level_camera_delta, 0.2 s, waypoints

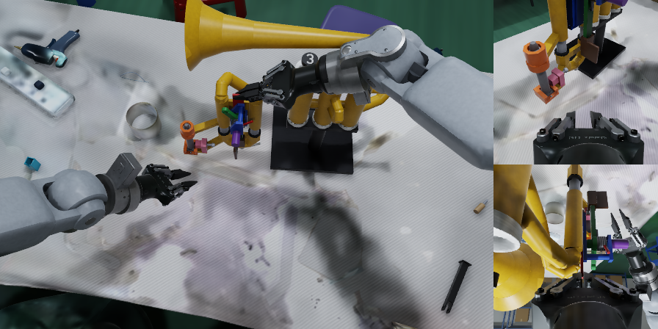R -17 699 468, -88 48 7, -8 1 -100, 4. L -126 888 374, 55 71 44, 62 0 -79, 25. Camera 1046, 0 91 42, 100 0 0

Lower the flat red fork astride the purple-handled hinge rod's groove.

R500502501500499499496 L500500500500500500501
